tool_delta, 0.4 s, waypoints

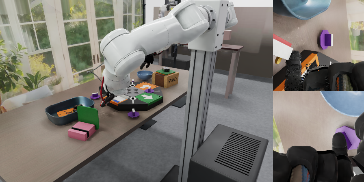R 59 429 1517, 1 98 22, 96 -7 29, 22, tips -6 -139 193, 4 -155 186, 0 -131 118, 8 -123 102, 20 -127 101. L -183 471 1002, -66 75 0, 2 3 100, 48, tips -43 128 193, -24 183 190, -19 132 96, -3 134 89, 8 132 78. Camera 550, 0 38 92, 100 0 0

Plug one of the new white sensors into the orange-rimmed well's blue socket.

R398405429479463515502t501500500i500501499r500500500l500500500 L509609392504549511452i500500500
